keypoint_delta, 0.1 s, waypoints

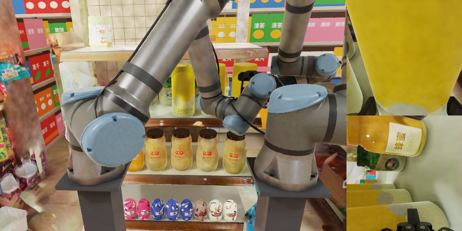R 333 312 1038, -91 38 17, 39 92 4, 0. L 282 334 975, 9 48 87, 99 0 -10, 87. Camera 380, -1 36 93, 100 2 0

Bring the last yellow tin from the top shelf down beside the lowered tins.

R500502498501503500497495500 L498499501464502501543502495
